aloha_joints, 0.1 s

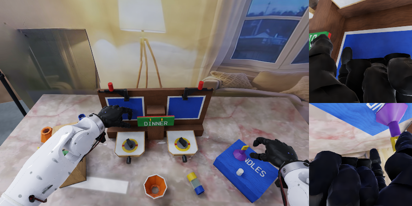R joints -53 -5 4 -102 9 15 -41, 436 -393 133, 44 60 -67, -81 58 -1, 31, tips -17 -129 180, -14 -172 183, -18 -134 104, -4 -136 98, 14 -135 95. L joints 75 -58 -65 -91 44 -4 -13, 535 110 168, 5 -87 -49, 100 5 0, 23, tips 12 137 194, 12 170 182, 1 131 108, 14 131 99, 30 132 94. Camera 84 -9 723, 71 2 -70, 3 -100 0
[1.309, -1.011, -1.138, -1.597, 0.762, -0.065, -0.221, 0.24, 0.012, 0.137, 0.194, 0.012, 0.170, 0.182, 0.001, 0.131, 0.108, 0.014, 0.131, 0.099, 0.030, 0.132, 0.094, -0.925, -0.095, 0.072, -1.774, 0.158, 0.263, -0.709, 0.32, -0.017, -0.129, 0.180, -0.014, -0.172, 0.183, -0.018, -0.134, 0.104, -0.004, -0.136, 0.098, 0.014, -0.135, 0.095]

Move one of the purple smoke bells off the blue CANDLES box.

[1.309, -1.011, -1.138, -1.597, 0.762, -0.065, -0.221, 0.27, 0.012, 0.137, 0.194, 0.012, 0.170, 0.182, 0.001, 0.131, 0.108, 0.014, 0.131, 0.099, 0.030, 0.132, 0.094, -0.938, -0.110, 0.064, -1.770, 0.185, 0.279, -0.734, 0.35, -0.017, -0.129, 0.180, -0.014, -0.172, 0.183, -0.018, -0.134, 0.104, -0.004, -0.136, 0.098, 0.014, -0.135, 0.095]
